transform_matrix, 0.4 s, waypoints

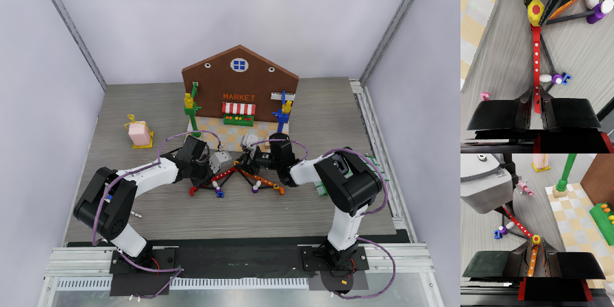R 323 -5 55, 30 90 -32, 95 -32 0, 19. L 270 103 24, 25 -48 -84, -89 -46 0, 12. Camera -162 7 966, 50 1 -87, -1 -100 -2
right matrix: 0.103 0.949 0.298 0.323 0.306 -0.316 0.898 -0.005 0.947 -0.002 -0.323 0.055; gripper: 0.019
left matrix: 0.391 -0.886 0.250 0.270 -0.746 -0.464 -0.478 0.103 0.539 0.000 -0.842 0.024; gripper: 0.012

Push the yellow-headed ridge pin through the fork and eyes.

right matrix: 0.105 0.950 0.294 0.324 0.303 -0.312 0.900 -0.005 0.947 -0.005 -0.321 0.052; gripper: 0.000
left matrix: 0.388 -0.886 0.254 0.271 -0.745 -0.464 -0.480 0.104 0.543 -0.003 -0.840 0.025; gripper: 0.000
